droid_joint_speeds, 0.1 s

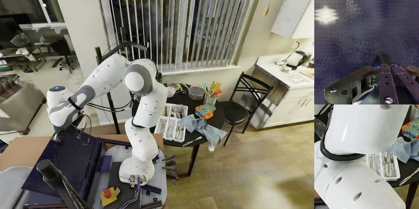R joints 25 20 141 -148 1 144 -11, 75 467 466, -18 24 -95, -98 1 19, 0. Camera -489 -61 1211, 76 -4 -65, -5 -100 0

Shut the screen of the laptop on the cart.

[0.13, -0.51, 0.02, 0.19, 0.18, 0.09, -0.08, 1.00]
